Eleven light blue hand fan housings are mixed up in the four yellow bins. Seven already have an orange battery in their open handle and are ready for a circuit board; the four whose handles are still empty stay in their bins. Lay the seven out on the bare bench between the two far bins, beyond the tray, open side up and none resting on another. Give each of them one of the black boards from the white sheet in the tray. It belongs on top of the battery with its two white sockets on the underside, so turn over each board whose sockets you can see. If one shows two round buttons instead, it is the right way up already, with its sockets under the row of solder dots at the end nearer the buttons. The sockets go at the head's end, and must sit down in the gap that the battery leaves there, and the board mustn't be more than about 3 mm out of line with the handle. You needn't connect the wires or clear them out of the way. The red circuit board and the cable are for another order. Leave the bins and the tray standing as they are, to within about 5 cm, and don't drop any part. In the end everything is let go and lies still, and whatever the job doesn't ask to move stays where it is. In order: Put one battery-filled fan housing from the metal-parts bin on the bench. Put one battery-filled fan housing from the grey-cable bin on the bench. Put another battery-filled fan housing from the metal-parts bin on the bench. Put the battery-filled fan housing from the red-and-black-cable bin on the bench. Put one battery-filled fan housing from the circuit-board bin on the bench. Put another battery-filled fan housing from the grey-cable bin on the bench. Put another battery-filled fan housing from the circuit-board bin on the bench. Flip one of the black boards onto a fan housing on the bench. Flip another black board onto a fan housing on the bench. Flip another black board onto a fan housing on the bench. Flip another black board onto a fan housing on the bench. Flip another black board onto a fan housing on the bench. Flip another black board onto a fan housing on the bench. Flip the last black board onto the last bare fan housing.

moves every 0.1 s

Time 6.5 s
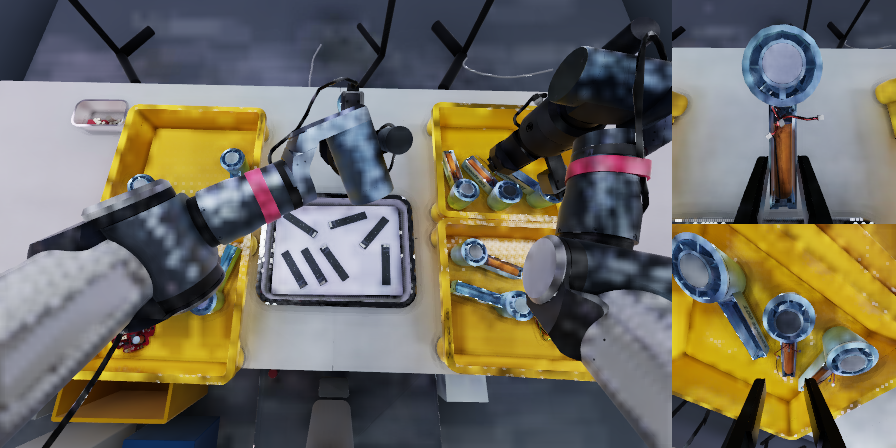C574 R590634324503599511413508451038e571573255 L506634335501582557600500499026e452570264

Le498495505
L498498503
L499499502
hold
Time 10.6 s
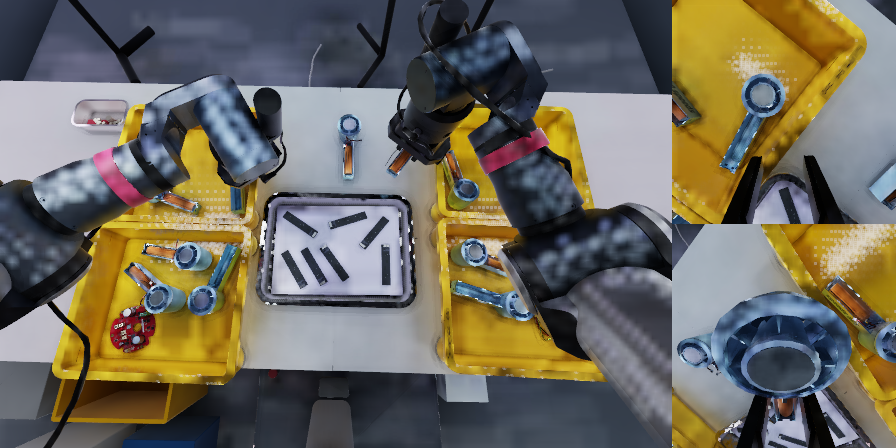C574 R536630329499599515583509444026e562570261 L449635320481595525577499563038e413565262

R459499504504457497490 L432499481492477494500e461498475
R460500504504460498490 L432499480493477493500
R471502503503471499490 L433498481494477493500
R481503502502480500490 L433498481495478493500
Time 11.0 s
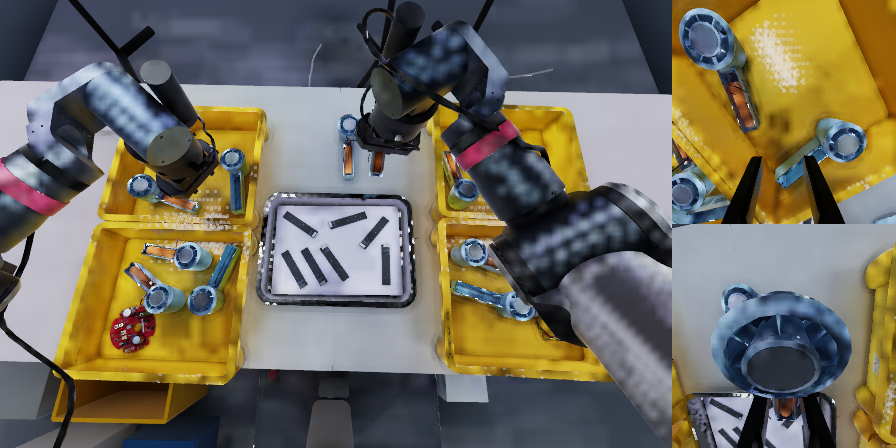C574 R521630331493598518599509492026e559568264 L421635312486599509552499585038e397562252

R491505500501489500490 L442499484496481493500
R497506500 L450500486497483495500
R499504500 L469500491498489497500
L483500494499494498500
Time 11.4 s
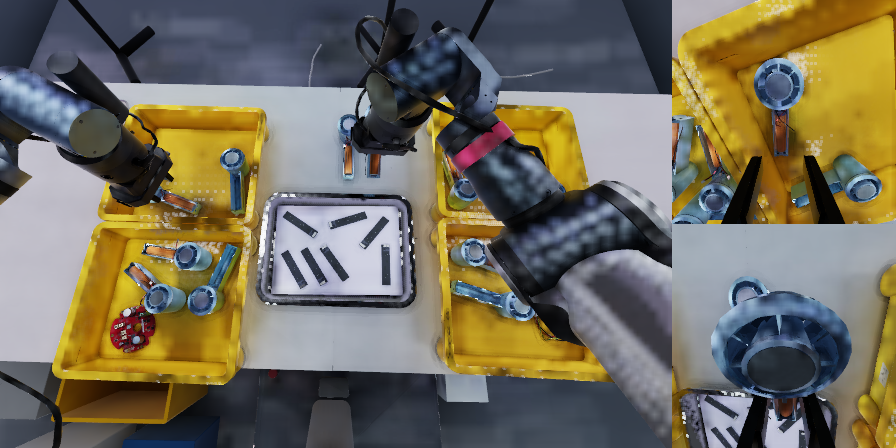C574 R520632331491598518600509498026e558568264 L404634308491600503534500594038e389558246

L495500498
L497500498
hold
hold
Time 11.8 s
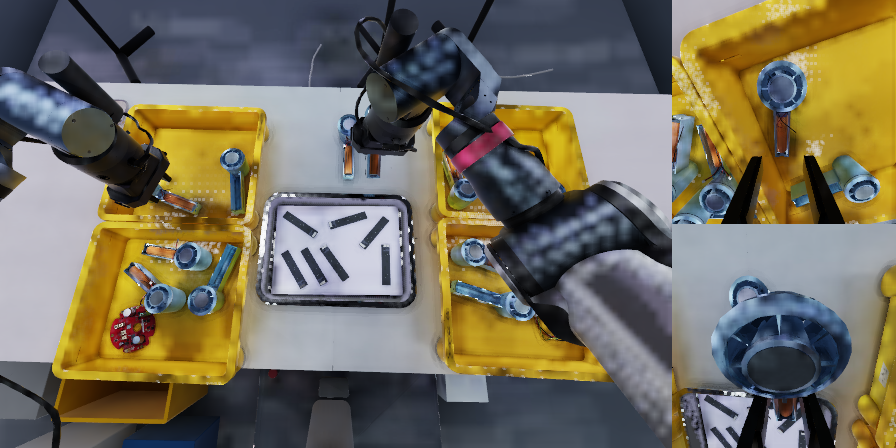C574 R520632331491598518600509498026e558568264 L403634308492600503533499594038e389558245

hold
R501504497 L498504499499501500500
R501508494500498500490 L498508500
R501520492 L499522500
R502530494 L500533500
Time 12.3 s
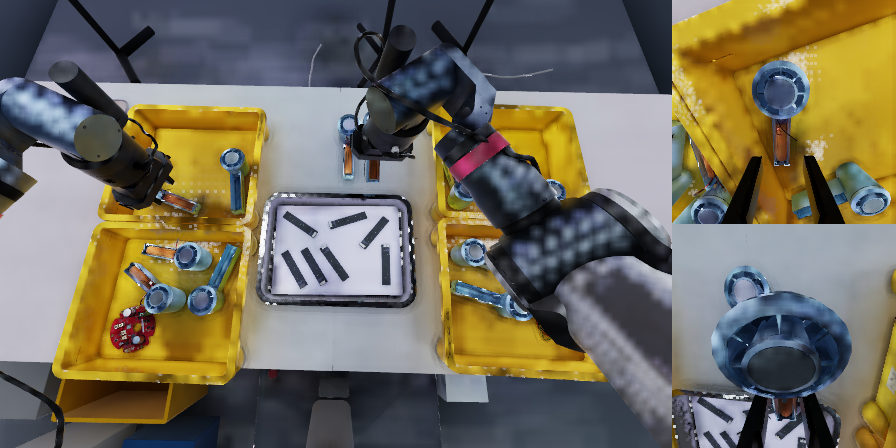C574 R520637329491598519600509500026e558570262 L403640308492600503534500594038e391560246

R502532495 L501534498
R501529497 L501530499
R500520500 L501520500
R500513500 L500512499
